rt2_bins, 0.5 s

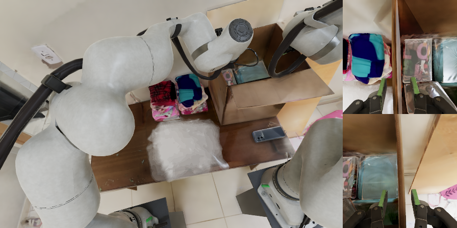R 496 -564 377, 52 -5 -85, -11 -99 -1, 46. L 533 -239 379, 48 -3 -88, -8 -100 -1, 45. Camera -8 2 1003, 51 4 -86, -24 -95 -18

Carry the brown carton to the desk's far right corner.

0 128 128 162 128 128 128 79 128 128 163 128 128 128 82
